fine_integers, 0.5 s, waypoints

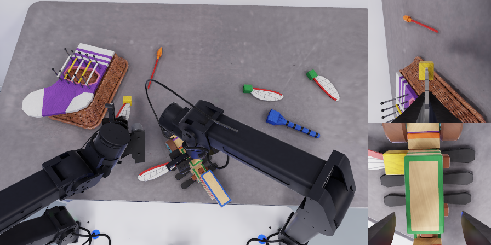R 192 -44 101, -1 -1 -100, 54 -84 0, 57. L 278 157 160, 83 -6 -55, -55 4 -83, 3. Camera -12 -14 824, 39 1 -92, 3 -100 0
19210,-4377,10075,30044,8892,-267,5685,27834,15700,16044,-15779,16967,-9130,272

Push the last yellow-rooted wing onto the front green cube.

19737,-3745,4115,29902,9232,-89,5796,27871,15644,16117,-15776,16944,-9195,0
